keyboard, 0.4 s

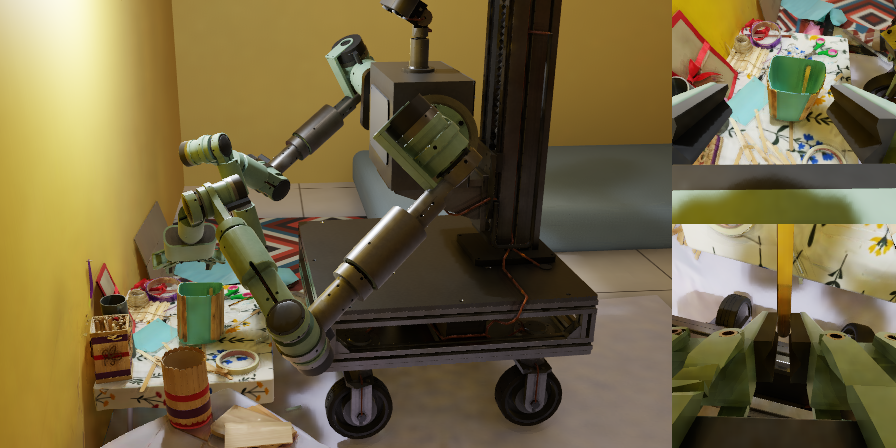R -151 735 1617, 29 96 -5, -29 14 95, 8. L -310 649 1517, -19 65 74, 97 1 24, 68. Base. Head 0 58. Camera 876, 0 34 94, 100 0 0

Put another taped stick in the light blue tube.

R> a8 r53 s20 k4 e20 l15 x4 L> z2
